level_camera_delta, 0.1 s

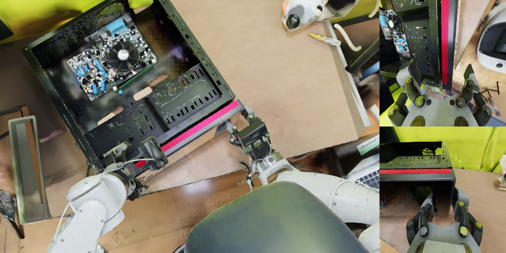R 115 1201 282, -53 8 84, 84 0 54, 42. L -137 1130 130, 17 89 41, 52 27 -81, 103. Camera 1330, 0 98 20, 100 0 0

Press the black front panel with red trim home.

R500500500500500500458 L501515504499500500499
